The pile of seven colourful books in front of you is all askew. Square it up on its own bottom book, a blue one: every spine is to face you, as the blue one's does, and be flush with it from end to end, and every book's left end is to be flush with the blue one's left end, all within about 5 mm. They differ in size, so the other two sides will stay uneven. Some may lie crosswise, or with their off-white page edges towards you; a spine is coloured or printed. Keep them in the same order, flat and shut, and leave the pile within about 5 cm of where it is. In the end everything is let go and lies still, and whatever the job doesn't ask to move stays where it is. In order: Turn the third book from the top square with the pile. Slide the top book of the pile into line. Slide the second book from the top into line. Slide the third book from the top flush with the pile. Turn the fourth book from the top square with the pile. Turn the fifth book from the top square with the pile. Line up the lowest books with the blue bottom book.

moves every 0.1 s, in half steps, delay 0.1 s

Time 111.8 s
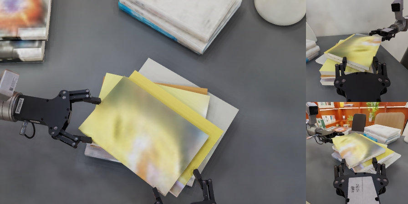C569 R514670279459508591591500541071e546645143 L479670307599502483483500401069e380612276

R505498497
R506500500 L501500504
R505500503500496500500 L503500505500498500500
R505500505 L505500505
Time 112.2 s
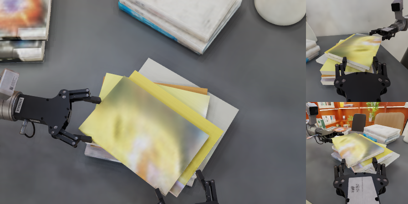C569 R515670279459508591591500541071e547644142 L479670307599502483483500401069e380612276

R505500503 L503500503
hold
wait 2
R500506498 L499504496
R497508495502498500500 L498506492
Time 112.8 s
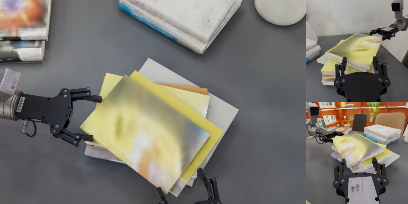C569 R516670279458508590591500542071e548645143 L479670308599502484484500401069e380613276

R497516495 L498516492
R499524496502500501500 L499526494
R503516505 L508520500
R507506513 L515510502
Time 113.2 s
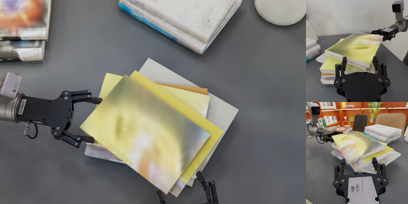C569 R516673279457506590590499543071e548646144 L480673307599502484484500401069e380614276

R510496516 L518502506
R512498516 L516500508
R506498509 L511500510
R500500502 L507500511
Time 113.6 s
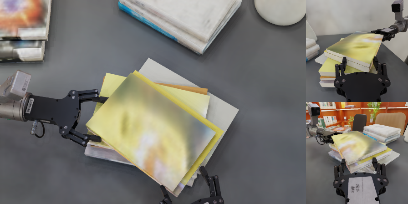C569 R517673281457506590590500543071e549648145 L483674308599502484484500401069e381617277

R503500503 L502500508
R506500507 L500500502
R506498507
R506500509
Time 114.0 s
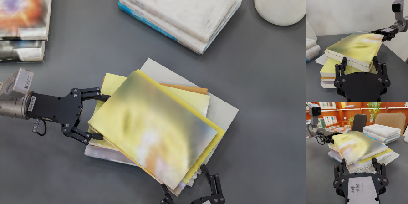C569 R518673282457506590590500543071e549648146 L483674309599502484484500401069e382617277

R503500505 L501500498
R499500504 L503500495
R495500503 L504500493
R494498501 L504502491
